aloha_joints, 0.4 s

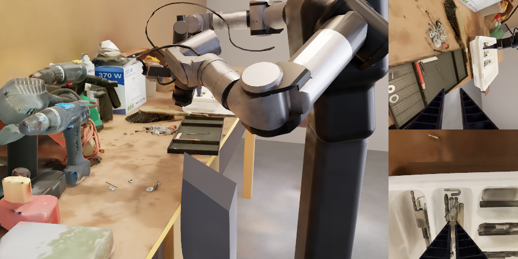R joints -46 -78 35 -60 -85 88 -89, 353 -536 57, 0 0 -100, -16 -99 0, 8. L joints -50 48 -36 -111 87 56 44, 375 -55 164, 15 -82 -56, -22 -58 79, 25. Camera 289 1148 459, 5 -95 -31, -100 -5 0
[-0.878, 0.829, -0.620, -1.929, 1.515, 0.971, 0.761, 0.24, -0.811, -1.363, 0.606, -1.052, -1.479, 1.539, -1.558, 0.08]

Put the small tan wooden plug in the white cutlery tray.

[-0.878, 0.829, -0.620, -1.929, 1.515, 0.971, 0.761, 0.25, -0.808, -1.331, 0.620, -1.028, -1.461, 1.518, -1.567, 0.00]
